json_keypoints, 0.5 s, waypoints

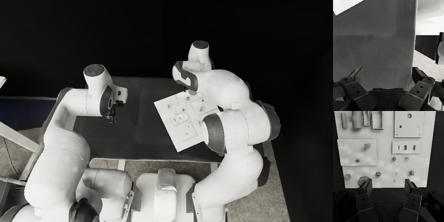R 554 -139 232, 0 3 -100, -42 91 3, 59. L 329 243 318, 1 0 -100, -100 0 -1, 85. Camera -122 -15 1177, 48 1 -88, 3 -100 1
{"right": {"points": [554.2, -143.0, 352.2, 570.7, -174.6, 231.0, 537.4, -103.5, 233.4]}, "left": {"points": [327.4, 242.9, 437.9, 276.5, 242.9, 317.3, 381.4, 242.5, 318.6]}}

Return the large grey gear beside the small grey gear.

{"right": {"points": [551.0, -145.3, 345.0, 567.6, -180.7, 224.9, 533.9, -109.6, 225.1]}}
